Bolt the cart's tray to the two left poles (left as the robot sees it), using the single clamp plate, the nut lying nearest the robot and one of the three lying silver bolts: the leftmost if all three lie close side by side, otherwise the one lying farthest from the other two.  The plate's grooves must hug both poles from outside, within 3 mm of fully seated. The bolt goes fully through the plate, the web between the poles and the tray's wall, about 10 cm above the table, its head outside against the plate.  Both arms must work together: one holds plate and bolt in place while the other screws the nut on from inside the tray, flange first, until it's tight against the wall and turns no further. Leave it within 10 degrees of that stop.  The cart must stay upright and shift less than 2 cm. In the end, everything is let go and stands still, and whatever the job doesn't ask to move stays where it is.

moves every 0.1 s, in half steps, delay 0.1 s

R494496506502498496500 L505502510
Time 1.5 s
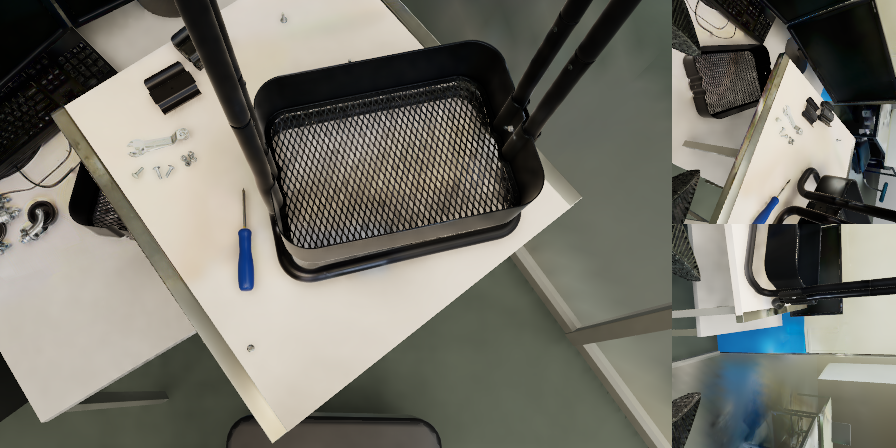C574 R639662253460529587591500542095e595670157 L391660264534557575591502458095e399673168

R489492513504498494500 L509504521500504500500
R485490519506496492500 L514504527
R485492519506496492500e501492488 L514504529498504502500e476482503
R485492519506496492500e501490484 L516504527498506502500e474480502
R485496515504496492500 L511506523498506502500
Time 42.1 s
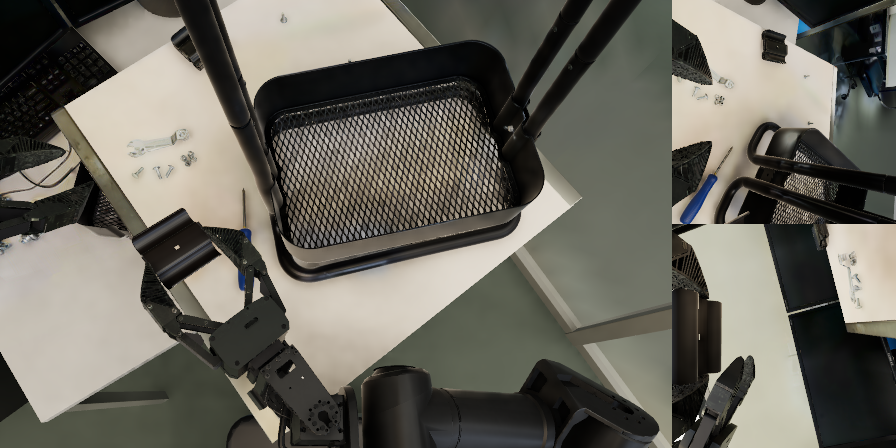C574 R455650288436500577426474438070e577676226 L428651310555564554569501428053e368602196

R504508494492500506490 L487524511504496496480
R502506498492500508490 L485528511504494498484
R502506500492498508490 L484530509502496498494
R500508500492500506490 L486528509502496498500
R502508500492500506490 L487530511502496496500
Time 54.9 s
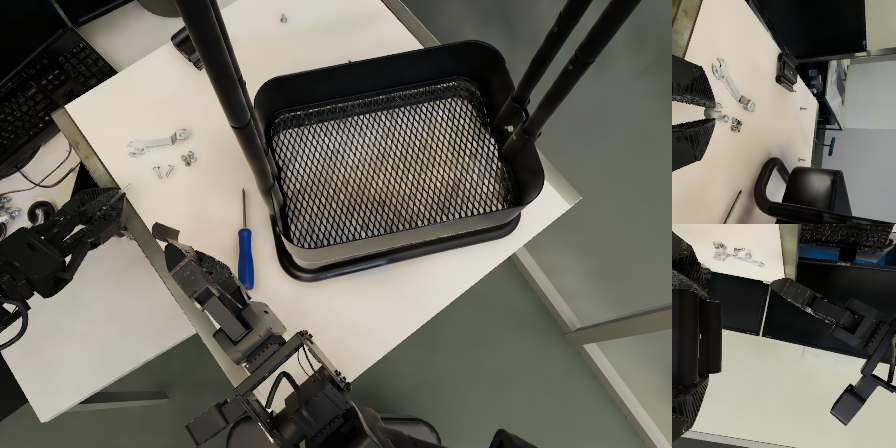C574 R452664293436501577484402488070e567687206 L425688315557533576580499440011e367617200

R490498509 L507480484506504496490
R492500508 L511480481506506496490
R490500509 L513476479506506496490
R491502511 L513476477506506494490
R489500511 L513476475508506494490
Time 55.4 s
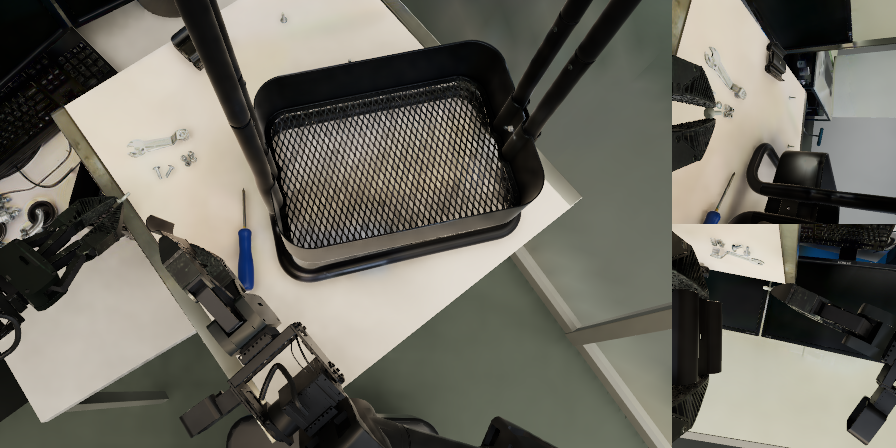C574 R450664295436501577484402488070e566686210 L426684310561527575578499437011e367614199

R491500513e495492524 L513476475508506494490
R491498513e498492528 L513478475506506496490
R489496511 L513476477506506496490
R492500508 L511480481506506496490
R492500508 L513480481506506494490
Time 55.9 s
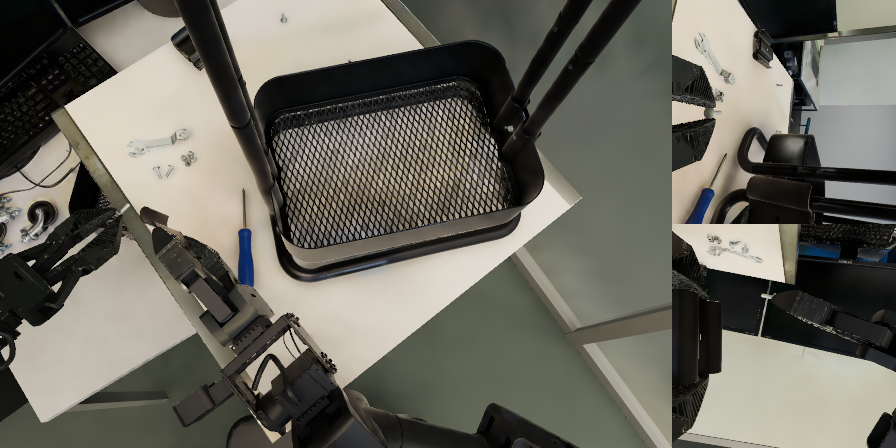C574 R448664297436501577484402487070e564685214 L428680304565522573575499434011e367611197

R491500511 L513478479506506494490
R489498511e495492522 L515476477508506496490
R491498513e495490524 L515476477508506496490
R489498511 L515476477506506494490
R491500511 L515476477506506494490
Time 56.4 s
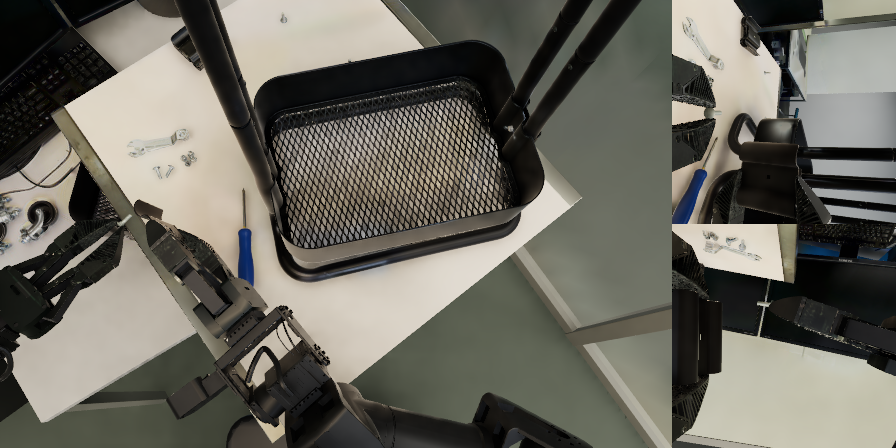C574 R446664300436501577484402488070e563684217 L431676299569516571572499430012e367610197

R491498511 L515478479508506494490
R493498510 L513480481506506496490
R496498506e501492518 L513482487506504496490
Re505490520 L517480489506504496490
L518482491506504496490
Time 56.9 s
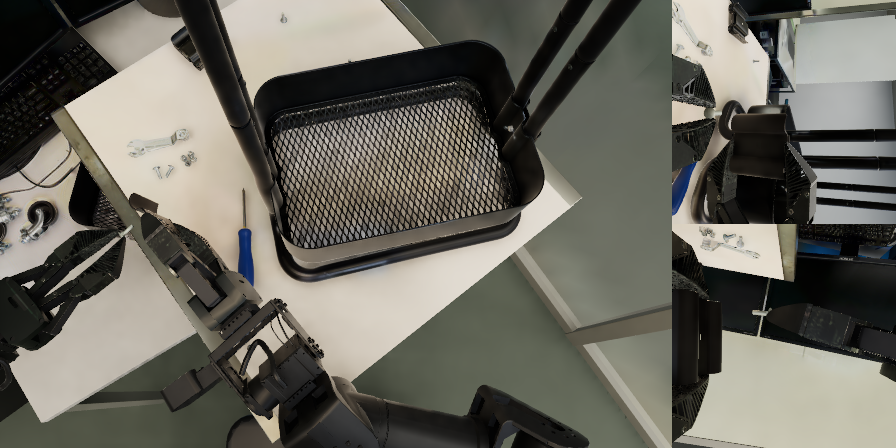C574 R445664301436501577484402488070e562683219 L433673295572511569569500428012e367610196

L516482493506504496490
L514482495504504494490
L514484495504504496490
L514484495504504496490
Re505492516 L514484495504504496490
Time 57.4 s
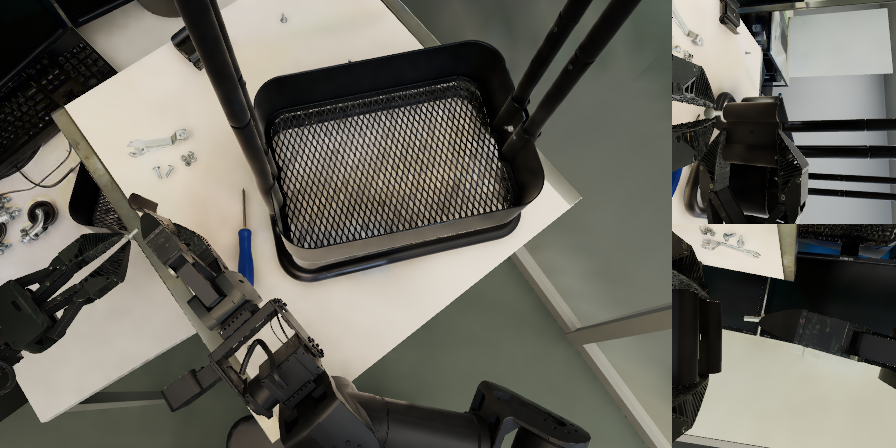C574 R445664301436501577484402487070e562682221 L436671293574508567567500426012e367610196

Re505490518 L514484495504502496490
L512484495506502496490
L512486495504502496490
L510488497
L508488498504502498490
